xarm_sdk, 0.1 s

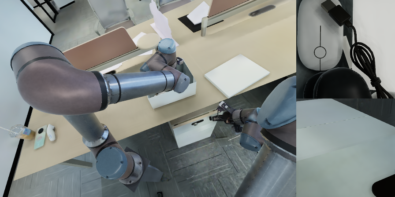R 490 10 141, 3 66 -75, -62 60 50, 0. L 546 292 329, 9 8 -99, 72 69 12, 73. Camera 88 -1 1012, 35 45 -82, 49 -84 -25
right.set_servo_cartesian([489.6, 10.3, 140.8, 146.2, 25.3, -150.1])
right.set_gripper_position(0)
left.set_servo_cartesian([545.8, 292.3, 329.3, 172.9, 0.3, 133.8])
left.set_gripper_position(704)

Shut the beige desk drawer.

right.set_servo_cartesian([495.9, 17.1, 140.8, 146.2, 25.3, -150.1])
left.set_servo_cartesian([545.7, 292.3, 329.2, 172.9, 0.3, 133.9])
